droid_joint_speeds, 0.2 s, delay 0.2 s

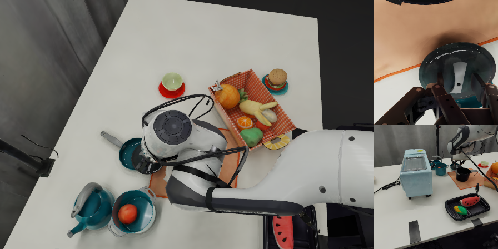R joints 10 70 -27 -60 25 142 15, 834 -116 56, 27 -16 -95, 49 87 -1, 42. Camera 703 135 775, 3 -46 -89, -100 -6 0

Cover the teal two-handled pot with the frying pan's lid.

[-0.01, 0.00, 0.01, 0.00, -0.01, 0.01, 0.00, 0.53]
